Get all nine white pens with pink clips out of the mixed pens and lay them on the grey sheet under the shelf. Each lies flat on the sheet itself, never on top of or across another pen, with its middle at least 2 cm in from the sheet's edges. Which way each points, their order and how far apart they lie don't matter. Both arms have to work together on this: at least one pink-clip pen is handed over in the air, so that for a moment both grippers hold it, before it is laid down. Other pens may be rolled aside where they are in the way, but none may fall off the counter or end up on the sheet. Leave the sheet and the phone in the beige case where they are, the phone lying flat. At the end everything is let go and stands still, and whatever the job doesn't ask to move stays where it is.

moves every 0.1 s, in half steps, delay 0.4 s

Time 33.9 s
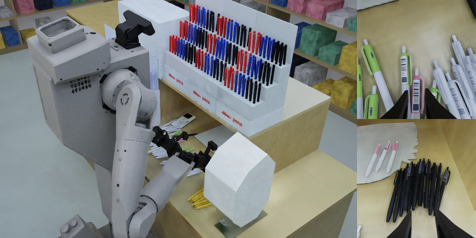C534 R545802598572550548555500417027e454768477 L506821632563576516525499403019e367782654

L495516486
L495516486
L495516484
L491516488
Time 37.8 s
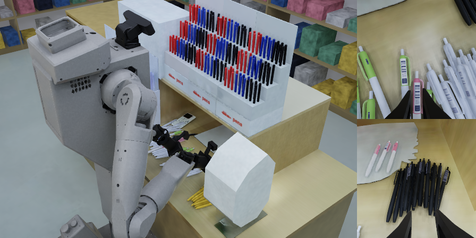C534 R545802598572550548555500417027e454768477 L507820631564576512519499402013e367782651

L498512496
L495522496
L495524496
L496520502
L499512502
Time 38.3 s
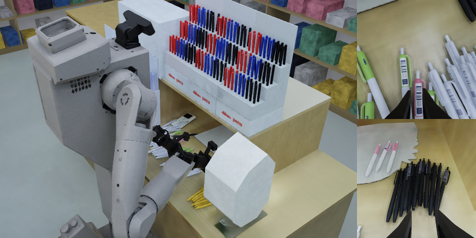C534 R545802598572550548555500417027e454768477 L507821631564576511518499402014e367782653

L499508502e504496518
L497506508e504494525
L497504515
L496502519
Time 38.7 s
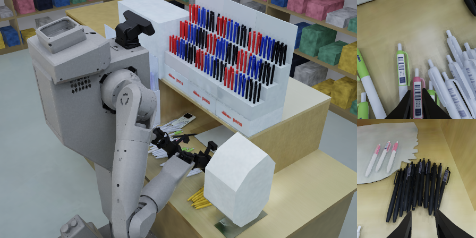C534 R545802598572550548555500417027e454768477 L507824631564576511518499402014e367782653

L497500518
L496496512
L497490508
L498486499500500500508e503498512
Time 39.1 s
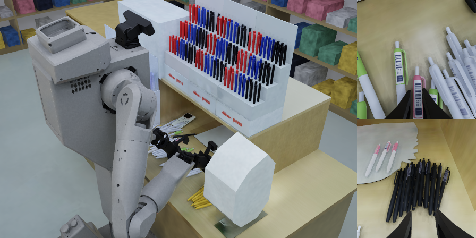C534 R545802598572550548555500417027e454768477 L506825631564576510517499401014e367781656

L500486493500500500508e507498510
L502492497500500500505
hold
hold
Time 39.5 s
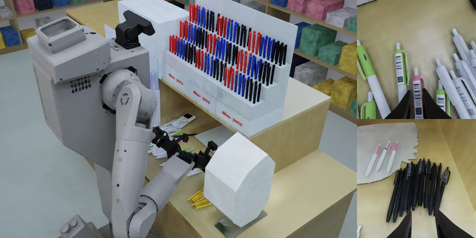C534 R545802598572550548555500417027e454768477 L506824633564576510517499402015e367780657

hold
hold
hold
L500502497500494500500
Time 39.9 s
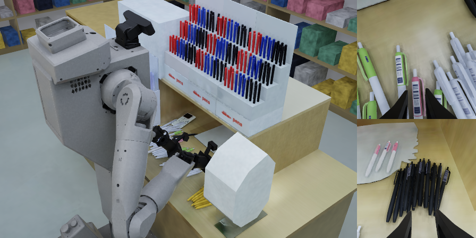C534 R545802598572550548555500417027e454768477 L506823632564576511517499402020e368780658

L499504494500488500500
L500510490500490500500
L498518486
L497522498
L496522502
L497516500500500500488
L498508499500502500488
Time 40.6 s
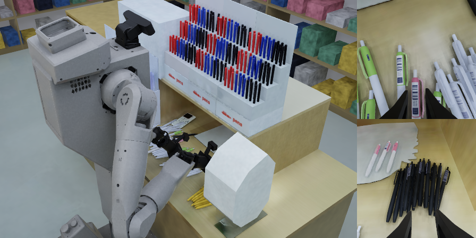C534 R545802598572550548555500417027e454768477 L507823632564576514523499403020e368781655

L498502499500502500494
L496504499499500502495e494502488
L496496499499500502495e493502485
L497488498
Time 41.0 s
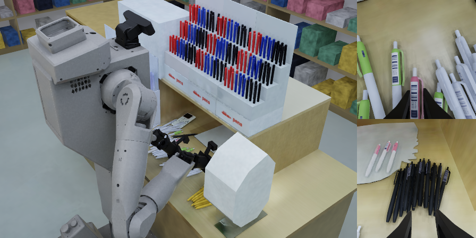C534 R545802598572550548555500417027e454768477 L507826632564576515524499403015e368782654

L499472494
L501458498
L503452500
L501454498
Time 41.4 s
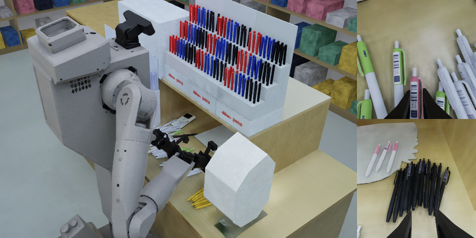C534 R545802598572550548555500417027e454768477 L506826632563576515523499403014e367782654

L500472497
L500490497
hold
hold
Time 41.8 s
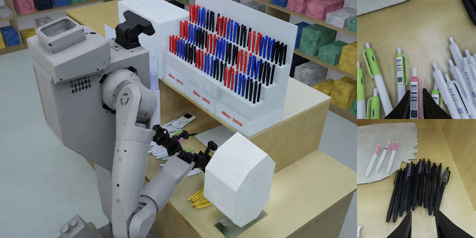C534 R545802598572550548555500417027e454768477 L506818632563576515523500403014e367782653

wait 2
L522498511500494500490
L542494524500490500490
L577488537501486498504
L600482546500486497490
L614482554500486497495
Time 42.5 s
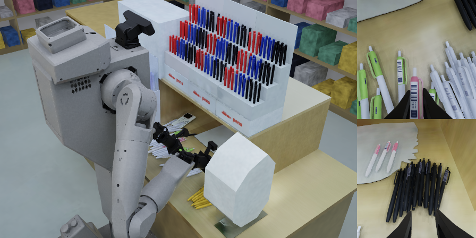C534 R545802598572550548555500417027e454768477 L506816632564576514523499403014e367782652

L617482557500486497495
L617488554501488498495
L617490554501488498490
L617492554501488498490
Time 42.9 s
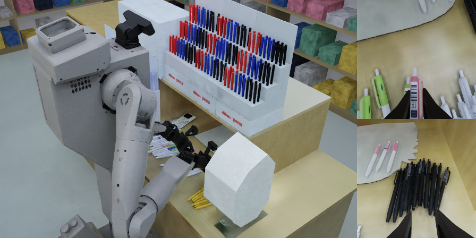C534 R545802598572550548555500417027e454768477 L520816639561577520532499405014e380786647

L617494557500486497504
L616502555500486497500
L614506554500486497490
L600518546501490498490
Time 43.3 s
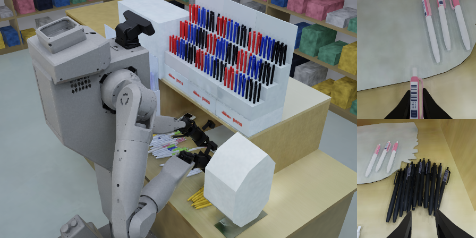C534 R545802598572550548555500417027e454768477 L541816650559577525540500408014e401788645

L589528541501494498504
L557530527
L528530516501500498490
L510516507501500498514
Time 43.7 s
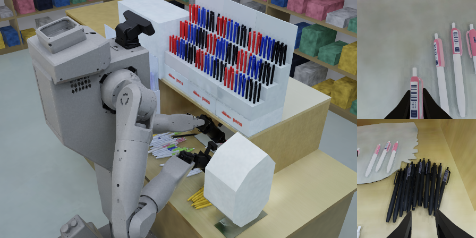C534 R545802598572550548555500417027e454768477 L561818661556577531549500413014e421786645

L499512502500500500509
L500500503500500500508
hold
hold
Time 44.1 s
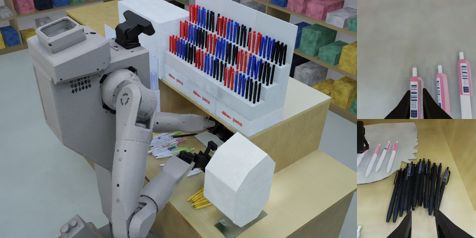C534 R545802598572550548555500417027e454768477 L571822666557576532551499414014e432782647

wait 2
L488478499
L477458498
L442448492
L412456488
L389472482500500503496
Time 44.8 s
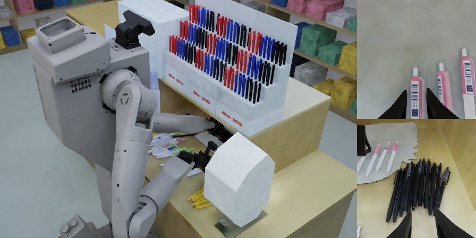C534 R545802598572550548555500417027e454768477 L571824666557576532550499414022e431783647

L380486481
L380490481
L379490483
L379496483
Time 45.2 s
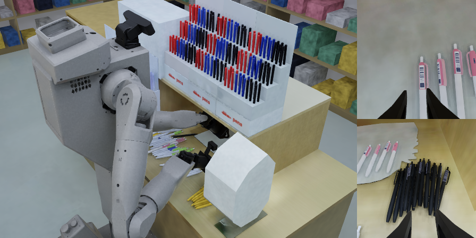C534 R545802598572550548555500417027e454768477 L563813665558575532550499413022e424785647

L377498484e380500471
L376502483e379494468
L374502482
L375502475499510502500
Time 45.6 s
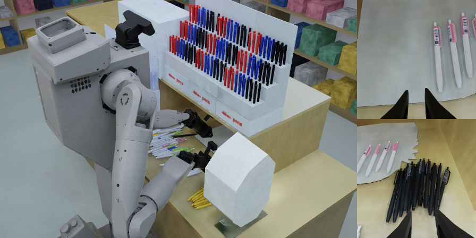C534 R545802598572550548555500417027e454768477 L541809661557575532550499413019e403788644

L374506479499518502500
L372508485500520503500e355444555
L368506487502522501500e353430565
L363510484502508501500e357426536
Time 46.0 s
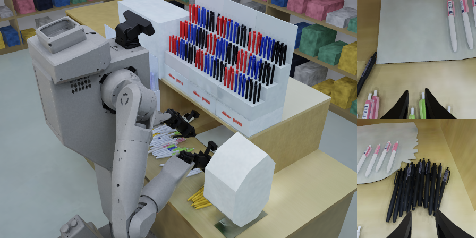C534 R545802598572550548555500417027e454768477 L516807658557575532550499413019e379787640

L358518480502496504500e361422507
L359530478499486504500e370426474
L367538474498480503500e382430451
L401550482499482502500e416450445
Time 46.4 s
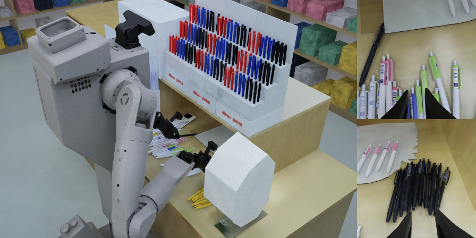C534 R545802598572550548555500417027e454768477 L499807655561575525541498409019e358780647

L431560486500486503500e445468447
L461546489499494504500
L488524493
L505496504
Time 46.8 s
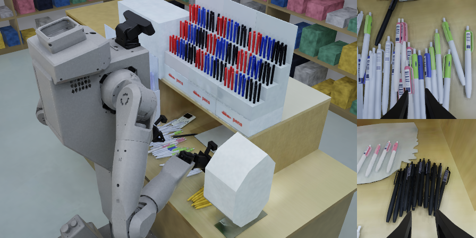C534 R545802598572550548555500417027e454768477 L477811653559575529546499411019e338769646

L504496505
L502498504
hold
hold
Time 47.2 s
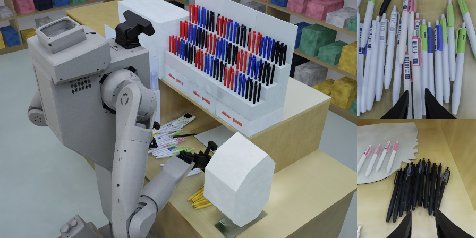C534 R545802598572550548555500417027e454768477 L470819651556577531549500413019e331765640

L500504500495494496500
L500508500489490494500
L498520496491494496500
L493532492e497502463
L494532495e500504463
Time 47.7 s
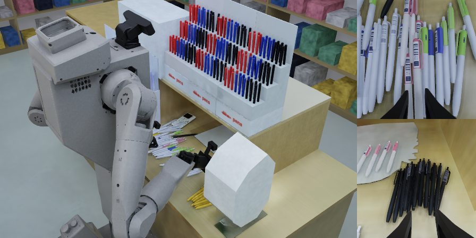C534 R545802598572550548555500417027e454768477 L470818652556576532550499413019e332765640

L493528492
L497518490499500502489
L497508498499500502489
L496504499499500502495e499500482
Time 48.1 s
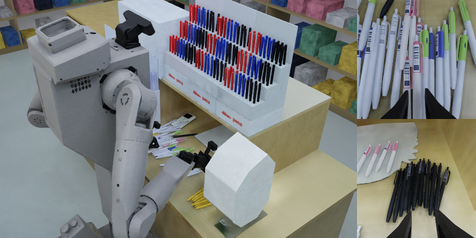C534 R545802598572550548555500417027e454768477 L471821653558575531552495415019e332765637

L497502498e499500477
L497494498
L498488493
L498472496
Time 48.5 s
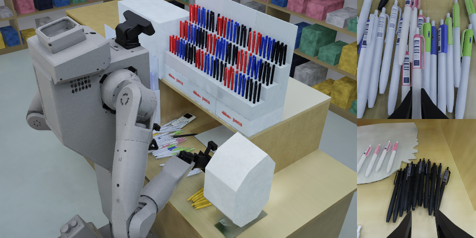C534 R545802598572550548555500417027e454768477 L471823652558576531553494415010e332766634

L498460499
L497456498
L497456500
L497474500
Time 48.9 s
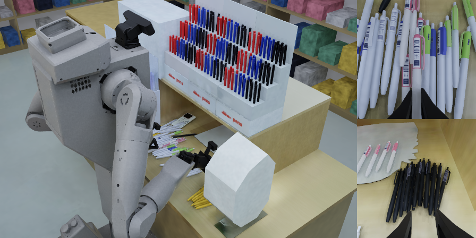C534 R545802598572550548555500417027e454768477 L471821652558576530552494415010e332766632

L497490500
L497502500
L496504502
L496504502
